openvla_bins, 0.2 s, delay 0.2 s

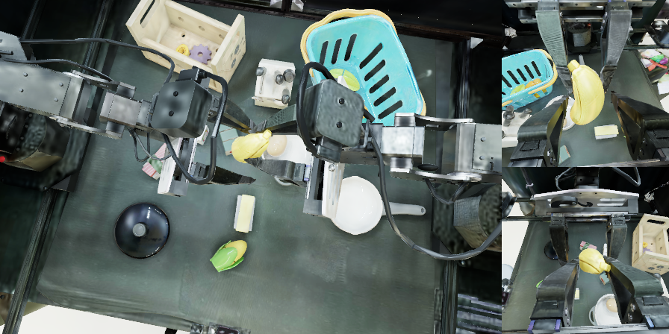R 6 -25 401, -87 -6 48, 17 -97 18, 29. L -1 -14 434, 88 25 41, -17 96 -22, 56. Camera 699, 0 -20 -98

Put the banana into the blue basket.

140 125 128 122 133 133 0 116 132 132 126 119 122 216
